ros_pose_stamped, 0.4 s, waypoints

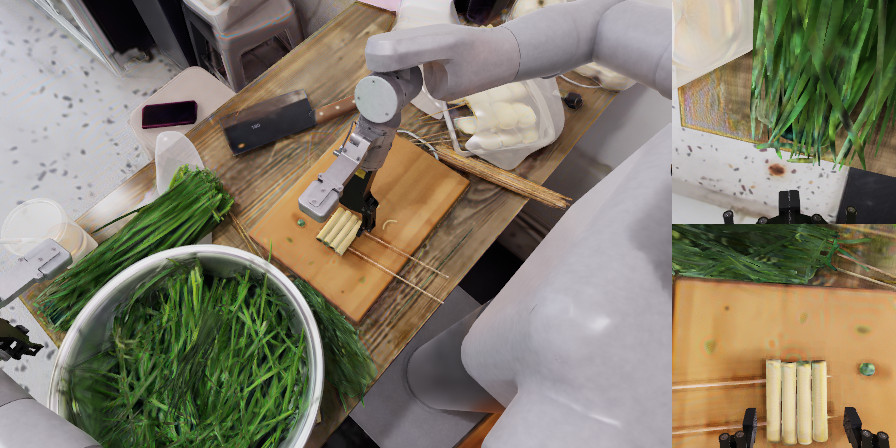R 338 18 72, -5 38 -92, 99 15 1, 69. L 570 512 66, 28 4 -96, -95 -14 -29, 0. Camera 141 236 751, 27 -27 -92, -72 -69 0
right_pose: {position: {x: 0.3383, y: 0.0180, z: 0.0719}, orientation: {x: -0.637, y: -0.746, z: -0.131, w: 0.146}}
right_gripper: {position: 0.0690}
left_pose: {position: {x: 0.5701, y: 0.5116, z: 0.0662}, orientation: {x: -0.747, y: 0.648, z: -0.095, w: 0.109}}
left_gripper: {position: 0.0000}

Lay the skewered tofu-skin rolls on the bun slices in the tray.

right_pose: {position: {x: 0.3360, y: 0.0258, z: 0.0397}, orientation: {x: -0.638, y: -0.746, z: -0.125, w: 0.147}}
right_gripper: {position: 0.0554}
left_pose: {position: {x: 0.5699, y: 0.5117, z: 0.0660}, orientation: {x: -0.747, y: 0.649, z: -0.095, w: 0.109}}
